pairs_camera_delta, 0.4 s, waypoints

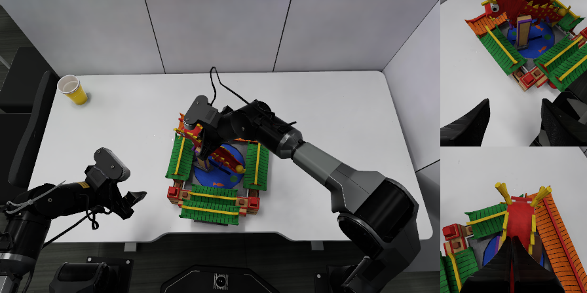R -46 -25 726, -48 13 87, 44 -82 37, 0. L -204 92 665, 43 -2 90, 70 64 -32, 59. Camera 852, -2 -42 -91

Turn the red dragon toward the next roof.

R: position x=-5 y=+12 z=-9 rotation rx=+0.1 ry=-8.2 rz=-16.7 | L: position x=+0 y=+0 z=+0 rotation rx=+0.1 ry=-0.1 rz=+0.0 grip=+1
